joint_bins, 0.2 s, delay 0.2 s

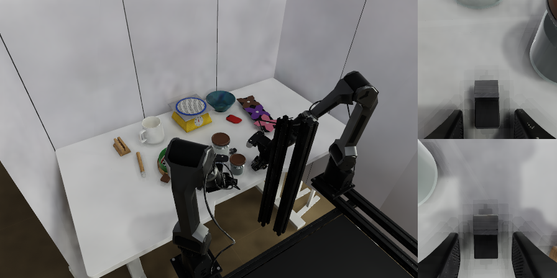R joints 61 89 -35 -40 28 74, 190 -89 17, 39 15 -91, 36 -93 1, 36. L joints -54 89 -19 -32 -22 22, 214 79 12, 53 -45 -72, -65 -76 0, 35. Camera -393 497 848, 64 -40 -66, -53 -85 0

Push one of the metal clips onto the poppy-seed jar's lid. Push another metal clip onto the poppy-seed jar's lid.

128 128 128 127 128 129 0 127 128 128 127 127 127 0
